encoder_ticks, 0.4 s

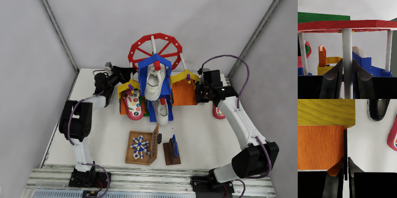R joints 13 88 85 -48 4 7, 379 -225 223, 64 7 -77, 10 -100 -2, 5. L joints -7 114 68 57 36 -103, 510 122 277, 72 -68 17, -5 20 98, 14. Camera -127 33 931, 57 0 -82, 3 -100 3
2190,3046,3016,1505,2095,2125,5,1967,3346,2825,2696,2463,879,14

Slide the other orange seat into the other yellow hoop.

2182,3060,3037,1512,2085,2112,0,1956,3372,2815,2694,2463,899,0
